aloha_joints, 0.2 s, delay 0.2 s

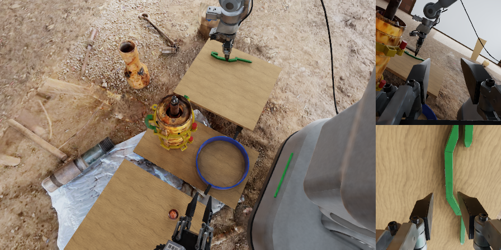R joints 27 52 -129 69 123 -35 -5, 409 -417 135, -13 -2 -99, 22 -98 -1, 29. L joints 56 -13 39 -87 -89 -36 75, 234 200 371, 21 -98 6, -86 -15 50, 36. Camera 255 238 917, 18 -32 -93, -87 -49 0
[0.985, -0.234, 0.674, -1.521, -1.559, -0.622, 1.310, 0.35, 0.472, 0.915, -2.257, 1.197, 2.153, -0.608, -0.095, 0.29]

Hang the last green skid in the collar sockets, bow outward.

[0.985, -0.234, 0.674, -1.521, -1.559, -0.622, 1.310, 0.35, 0.427, 0.963, -2.310, 1.144, 2.195, -0.563, -0.132, 0.26]
